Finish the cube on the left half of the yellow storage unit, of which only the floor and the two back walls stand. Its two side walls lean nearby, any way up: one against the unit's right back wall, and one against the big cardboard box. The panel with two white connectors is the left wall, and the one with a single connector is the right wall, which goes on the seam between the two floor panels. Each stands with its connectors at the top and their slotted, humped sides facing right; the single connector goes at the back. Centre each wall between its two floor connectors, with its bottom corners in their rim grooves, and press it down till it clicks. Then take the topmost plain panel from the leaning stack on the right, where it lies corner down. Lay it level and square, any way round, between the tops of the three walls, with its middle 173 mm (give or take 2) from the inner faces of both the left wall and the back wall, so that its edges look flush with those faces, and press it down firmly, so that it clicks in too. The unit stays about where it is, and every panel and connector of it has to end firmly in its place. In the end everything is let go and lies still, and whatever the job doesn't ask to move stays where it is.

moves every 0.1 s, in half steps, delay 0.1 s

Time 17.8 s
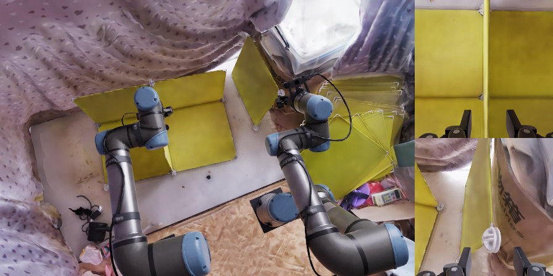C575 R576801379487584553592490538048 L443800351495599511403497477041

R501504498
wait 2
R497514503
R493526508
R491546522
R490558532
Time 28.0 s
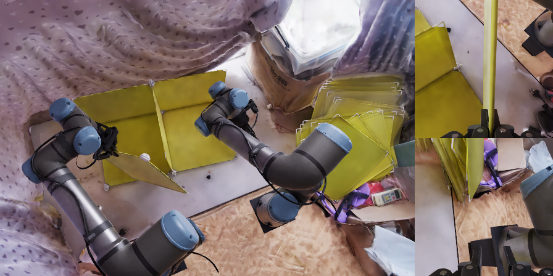C575 R554831332563555445511424436026 L405790312527593476460489409005

R563578480498486479500 L389514534536560511496
R548568488499488483500 L391516533536562511496
R543566490498492485500 L392514531536562513496
R541562490500492485500 L392514529533562515496
R546562487500492485500 L391516527530562518496
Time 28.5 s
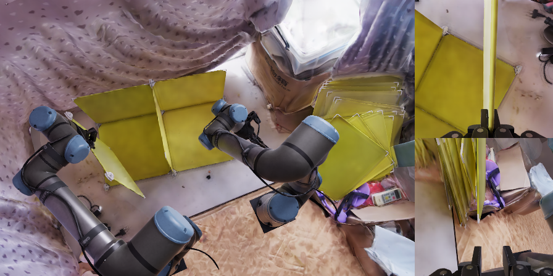C575 R567849328575544451505422438026 L380793319510599496421505439005

R557560480500492485500 L392528529525560520496
R567562475498494485500 L394536532522558524496
R573552466499496491500 L427558540514538517496
R577542461 L459574544508520509496
R558526468 L489566536
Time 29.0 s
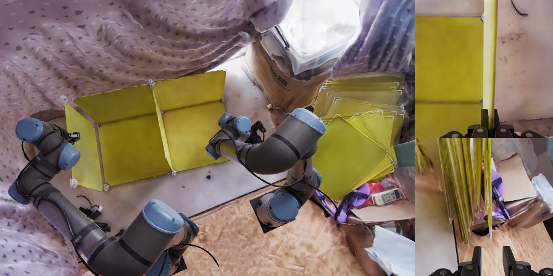C575 R580862323582536455501421438026 L358802327497599512403499476005

R541516477 L494546525
R518506491 L498520512
R510502495 L498510506
hold
hold
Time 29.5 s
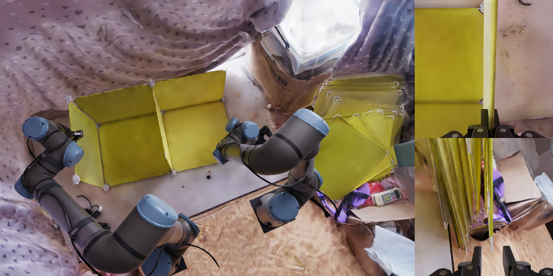C575 R587865319582536455501421438026 L357809331497599512402499478005

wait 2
L500506508
L499514516499498502496
L498522520
L497524516
L500526508
L501526503
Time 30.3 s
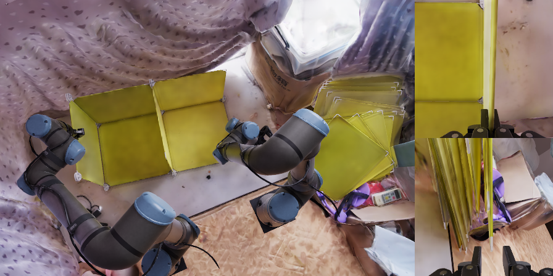C575 R587865319582536455501421438026 L357813334496599512403499477005

L500522500
L501518498
L501512498
L501508498
L501506498
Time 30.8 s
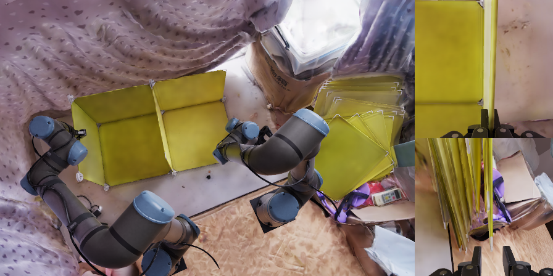C575 R587865319582536455501421438026 L357817334495599512403498477005

L500504500
L500504500
L500504500
L501504498
L503504499
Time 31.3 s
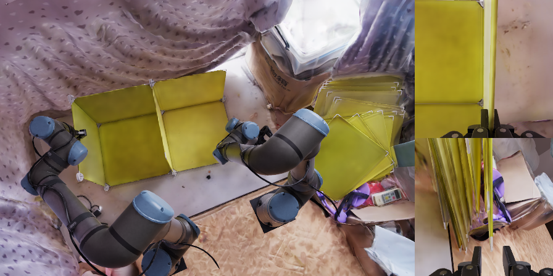C575 R587865319582536455501421438026 L357818334495599512403498477005

L503504499
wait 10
L503504499
L503504499
L503504499
L503504499
L503504499
L503504499
L503504499
L503504499
L503504499
L503504499
L503504499
L503504499
L503504499
L503504499
L503504499
R509502497 L503504499498500499526
R519506493 L503502499498500499526
R536512486 L503494497498500499536
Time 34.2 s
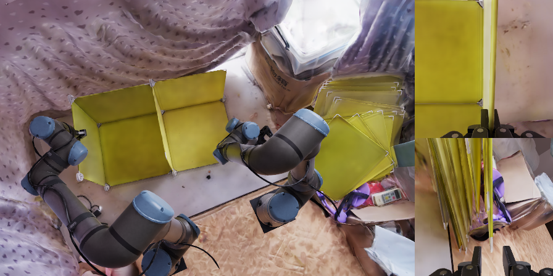C575 R588865319582536455501421438026 L357818334495599512403498477010

R545516483 L501480496500500500525
R546516479 L502454494500500500513
R540516479 L502434492
R538516478 L503422490
R538518478 L503422490
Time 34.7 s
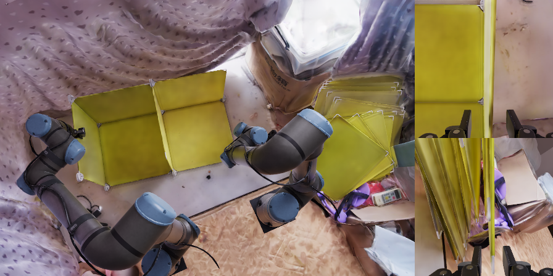C575 R597868315582537455501422438026 L357810333496599512403499477041

R533514483 L502440492
R525512487 L502458494
R515506492500500500474 L501482496
R508504494500500500474 L499490497
R503500499500500500475
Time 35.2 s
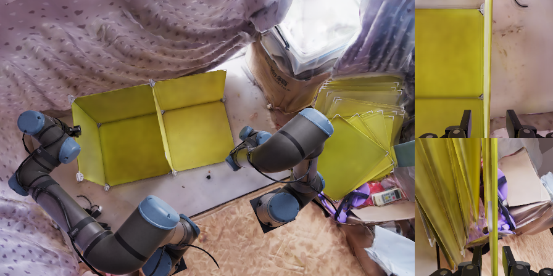C575 R603871311582537455501422438018 L358801332496599512403499477041

R500500500500500500489
R500500500500500500495
R500500500500500500495
R500500500500500500495
hold
R492488504 L497494495
R486476506 L495488488501500498500
R471446512 L487476473501500496500
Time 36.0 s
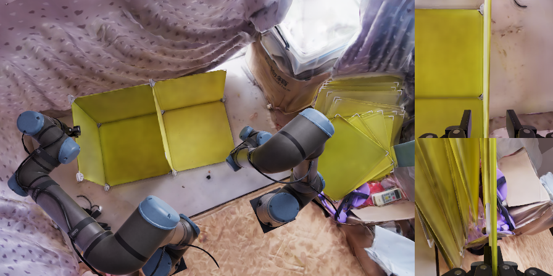C575 R603870311582537455501421438005 L357800331496599512403499477041

R460424513 L483468461502500494500
R450388514501498496495 L477450440503500490500
R445368510500496492495 L477438428504500489500
R439374514506486475495 L481414408508500488500
R435394520510478461495 L487402395511500487500
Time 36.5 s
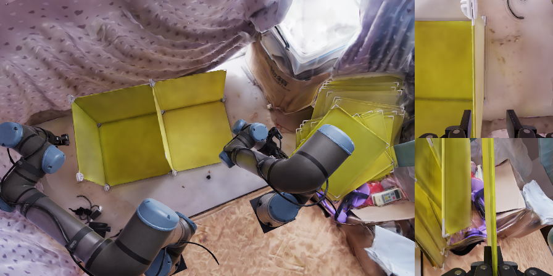C575 R593848314584533457499422438005 L353789319503599514403506477041

R426430527519464447495 L499390389515498486500
R420452534522458442495 L507392391515498486500
R414478534527452441495 L520394402516496490500
R410488533530450444495 L527398408518498491500
R406488527528442450495 L535402417517496493500
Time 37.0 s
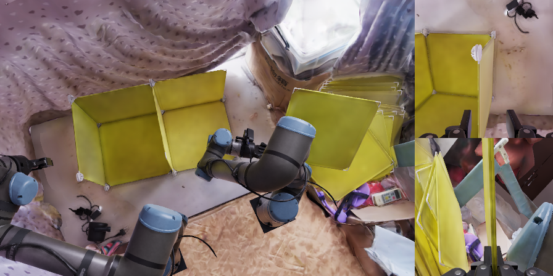C575 R576834320599498488490436424005 L354765295512596525404518477041

R400482523525438453495 L536404419519496493500
R397466516516436461495 L538408424518494495500
R394454511513438464495 L540412427518496495500
R394436503503442470495 L539420435516494497500
R394424496497446470495 L539424441515494498500
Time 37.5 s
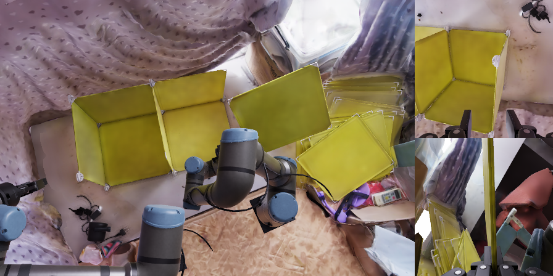C575 R553827325588465532511449414005 L363743277516591539406526477041

R401408490486452471495 L536432446515494498500
R407398488482456471495 L533436449515496498500
R411396489474462471495 L530442453513496500500
R410400493470464470495 L529444455513494500500
R399418500464464468495 L525448453513494500500
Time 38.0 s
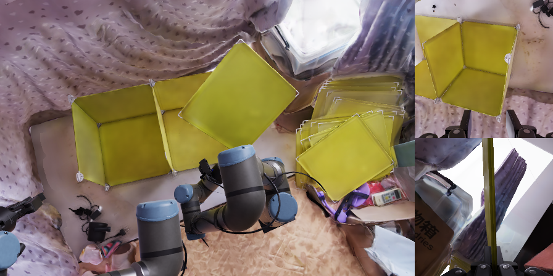C575 R531805323560454566527434430005 L371727264515585550408530476041

R390434503462464467495 L521452452513494500500
R378456508458464468495 L514458454511496499500
R376466509457466470495 L510464455509496499500
R369478511458466472495 L506470456507498498500
R365484510462466475495 L506474456507498498500
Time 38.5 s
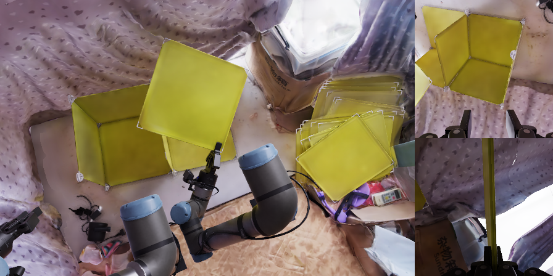C575 R504793325527469591522410463005 L376717254513580558409532475041

R360484504465466477495 L503478457507500498500
R360480500469466480495 L501478456507500498500
R358472491475464480495 L503478457507500498500
R357468487481462481495 L505478458508498496500
R357474476486462483495 L509474459509498499500
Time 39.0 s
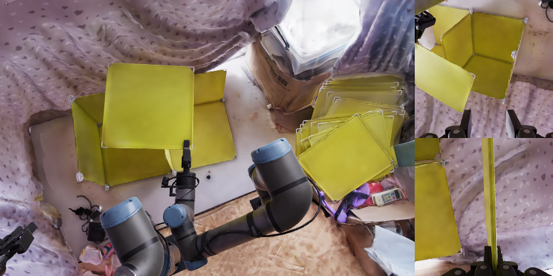C575 R472788325496491600511401492005 L377711244513577563409535477041

R356482472490464486495 L511470459511498499500
R386520470494478492495 L513468466512498502500
R415554476499490496495 L514470475512496502500
R452562485 L511480485508496502500
R468544490 L507486490
